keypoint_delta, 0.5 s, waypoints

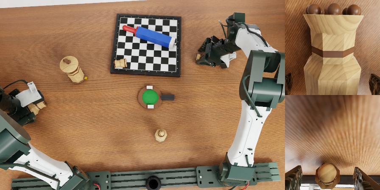R 224 879 472, -56 82 13, -23 0 -97, 57. L -448 869 237, 7 100 4, 61 -1 -79, 86. Camera 895, -1 94 33, 100 1 0

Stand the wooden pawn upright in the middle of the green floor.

R500499501487501445513501555 L500500500502499497497500504
